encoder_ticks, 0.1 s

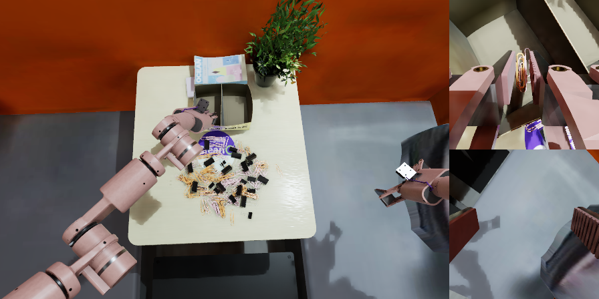R joints -73 54 121 -128 55 135 -16, 394 -438 127, 30 2 -95, 60 -78 17, 81. L joints -149 -118 105 -31 5 54 -20, 640 40 50, 49 -28 -83, -48 -88 1, 14. Camera 207 23 943, 33 -3 -94, -3 -100 2
1218,2666,3430,593,2675,3579,1869,81,357,707,3241,1698,2107,2661,1823,14

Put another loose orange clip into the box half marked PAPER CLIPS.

1218,2666,3430,593,2675,3579,1869,81,347,707,3237,1693,2099,2685,1824,15
